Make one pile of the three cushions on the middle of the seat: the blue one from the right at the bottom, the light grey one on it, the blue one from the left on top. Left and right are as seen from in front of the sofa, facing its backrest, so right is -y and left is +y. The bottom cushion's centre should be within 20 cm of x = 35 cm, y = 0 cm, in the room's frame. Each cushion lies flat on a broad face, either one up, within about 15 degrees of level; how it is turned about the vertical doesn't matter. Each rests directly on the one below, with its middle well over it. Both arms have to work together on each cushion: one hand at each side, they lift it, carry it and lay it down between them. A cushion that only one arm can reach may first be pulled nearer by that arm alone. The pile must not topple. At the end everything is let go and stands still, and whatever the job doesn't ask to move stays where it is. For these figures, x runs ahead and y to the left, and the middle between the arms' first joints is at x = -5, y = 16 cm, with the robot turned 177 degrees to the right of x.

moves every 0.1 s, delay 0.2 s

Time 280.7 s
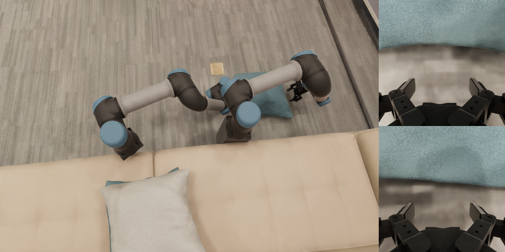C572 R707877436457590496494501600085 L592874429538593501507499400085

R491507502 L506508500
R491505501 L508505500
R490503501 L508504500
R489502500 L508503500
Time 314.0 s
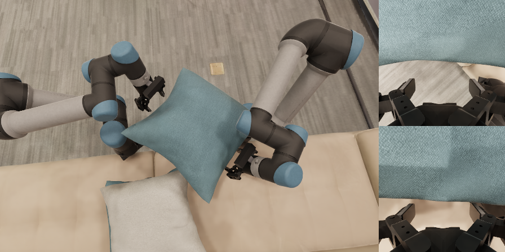C572 R547716281459587528558502581085 L466704340521596481442497419085

R501497488500497506500 L502487474499497502500
R501497488500497505500 L503487474499497501500
R501496488500497505500 L503487474499497501500
R501496488500497505500 L502487474499497501500
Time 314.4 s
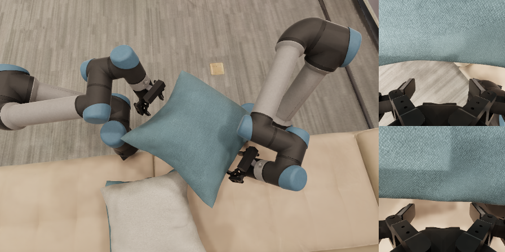C572 R548716278456586526556503583085 L466702334519596482444496417085

R500496488500497505500 L502487474500497501500
R500496489500497505500 L502488474500497502500
R500497489500497505500 L502488474500496502500
R500497489500497505500 L502488475499496502500
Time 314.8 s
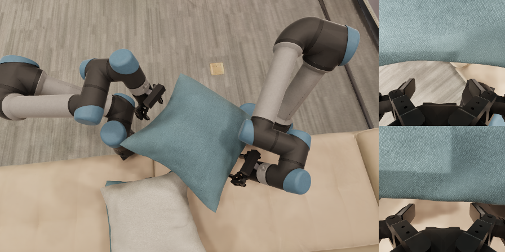C572 R549716275453584525554505584085 L465700329518597483446495416085

R500496488500497505500 L502488474499496501500
R499496490500497504500 L502490478499497501500
R499496490500497504500 L502490477499497501500
R499496490500497504500 L501490477499497501500
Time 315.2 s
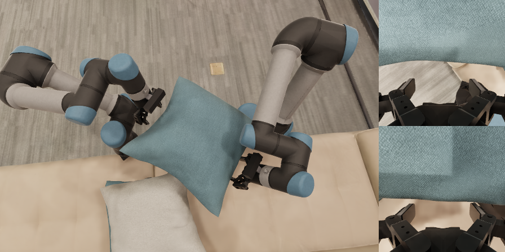C572 R550716272450583524551506586085 L465697323516597483449493414085

R498496490500497504500 L501490476500497501500
R499496489500497504500 L501490475500496501500
R498496489500497504500 L501490475500496501500
R498496488500497505500 L501490475499496501500
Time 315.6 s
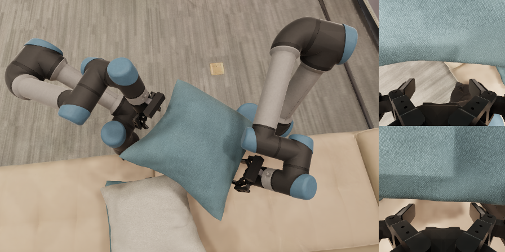C572 R550716269448582523548506587085 L465696318514598484452493413085

R498496491499497504500 L502492480499497500500
R498496491499497504500 L501492480499497500500
R498496491499497504500 L501492479499497500500
R497496490500497504500 L500492478500497500500
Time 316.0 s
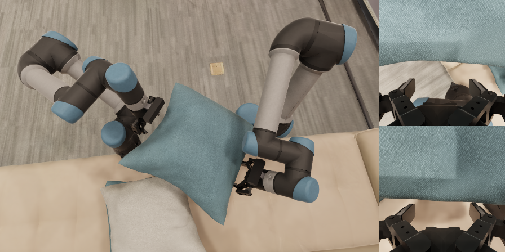C572 R551716267446581521546507589085 L464694313513598484454492411085

R497496490500497504500 L500492476500496501500
R497496489500496504500 L500492475500496501500
R497495489500496504500 L500492475500496501500
R497495491500497503500 L500493480499497500500
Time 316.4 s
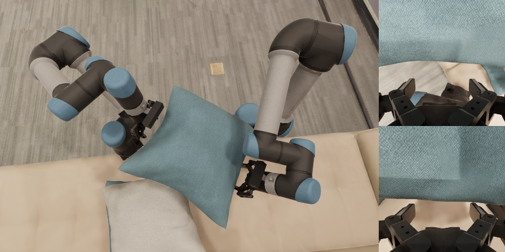C572 R551716264444580520543508590085 L463692308512598485457491410085

R497495491500497503500 L500494480499497500500
R496495491500497503500 L500494480499497500500
R496495490500497503500 L499494478500496500500
R496495490500497503500 L499493477500496500500
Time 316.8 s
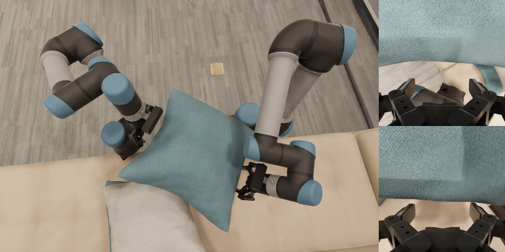C572 R551716262442580518540508591085 L462691303511598485459491409085

R496495489500496503500 L498493476500496500500
R495494489499496503500 L498493476500496500500
R495494491499497503500 L499494479499496500500
R495494491499497503500 L499495479500496499500
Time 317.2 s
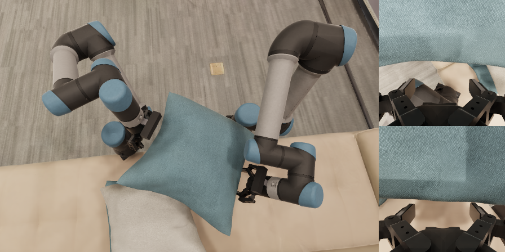C572 R551716260441579517538509592085 L461690299510598486462491408085

R495494491500497502500 L498496478500496499500
R495494490500496502500 L498496477500496499500
R494494489500496502500 L497496476500496499500
R494494489500496502500 L497496476500496499500
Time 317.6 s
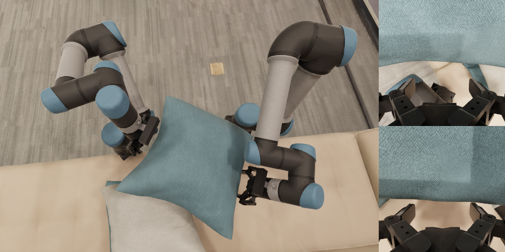C572 R550715257440579515535509593085 L460689293510598486465490407085

R494494489500496502500 L497496476500495499500
R494494489500496502500 L497496476500495499500
R495494491500497502500 L498497480500496499500
R494494492500497502500 L497497480500496499500
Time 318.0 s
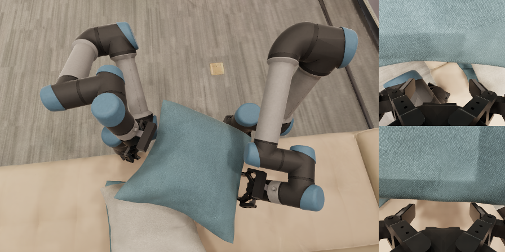C572 R550715254439578513532509595085 L458688287510599486468490406085

R493493492500497502500 L497498480500496499500
R493493491500497502500 L496498479500496498500
R492493491500497501500 L495498478501496498500
R492493490500497501500 L494498477501496498500
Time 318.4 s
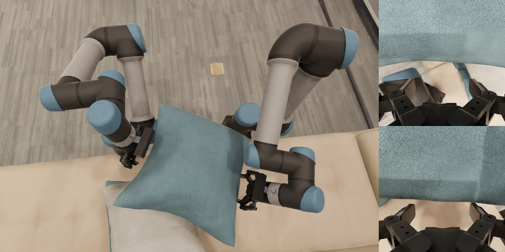C572 R549715252439578512529508595085 L457688283511599487471490405085

R491493490500497501500 L494498477501496498500
R491493490500496501500 L494499476501496498500
R492493490500496501500 L494499476500496498500
R493494492 L496499482500496498500
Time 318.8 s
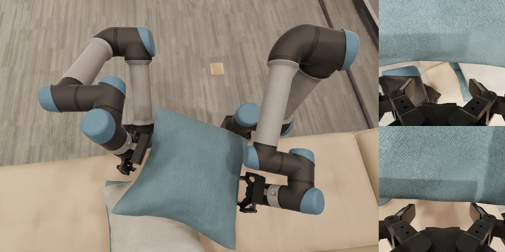C572 R548714250439578510526508596085 L455687277512599488474491404085

R492494493 L496500482500496498500
R492494493499498500500 L495500482500496498500
R491493492500497500500 L494500480500496498500
R490493492500497499500 L493500479501496498500
